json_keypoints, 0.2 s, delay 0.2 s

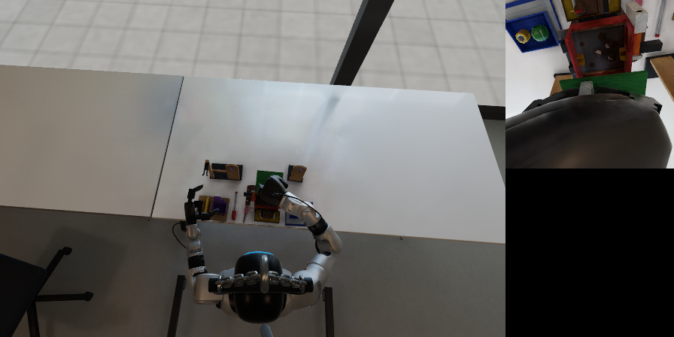R 343 -56 218, 35 -11 -93, 23 97 -3, 15, tips -29 70 133, -26 88 124, -56 39 53. L 320 192 159, 54 -83 14, 71 54 45, 97, tips 33 24 126, 38 136 124, 58 42 50. Camera 26 15 1137, 40 1 -92, 3 -100 0
{"right": {"points": [301.1, -43.1, 329.1, 339.4, -73.2, 218.0, 347.5, -39.3, 217.1], "thumb": [-29.1, 69.9, 132.8], "index": [-26.3, 88.4, 123.6], "middle": [-56.1, 38.5, 53.0]}, "left": {"points": [254.5, 290.9, 142.6, 361.1, 223.2, 185.7, 278.2, 159.9, 132.8], "thumb": [33.2, 23.6, 125.7], "index": [38.0, 135.5, 124.3], "middle": [58.3, 42.5, 50.4]}}

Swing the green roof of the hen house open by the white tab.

{"right": {"points": [345.0, -46.5, 355.0, 394.5, -70.4, 247.9, 399.3, -50.9, 247.6], "thumb": [-29.1, 69.0, 133.1], "index": [-26.0, 87.5, 123.3]}, "left": {"points": [254.5, 290.9, 142.6, 361.1, 223.2, 185.8, 278.2, 159.9, 132.9]}}
